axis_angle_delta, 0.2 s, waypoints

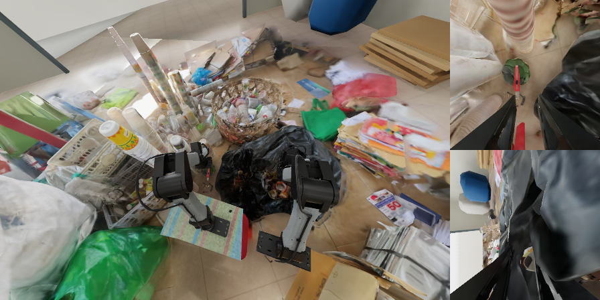R 491 -163 226, 83 -16 -53, -54 -9 -83, 36. L 306 314 201, 28 8 -96, 32 -95 1, 37. Camera 56 0 966, 43 26 -87, 29 -95 -14

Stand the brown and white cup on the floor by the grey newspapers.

right position: 0.0 0.0 0.0; gripper: 0.0
left gripper: 3.8
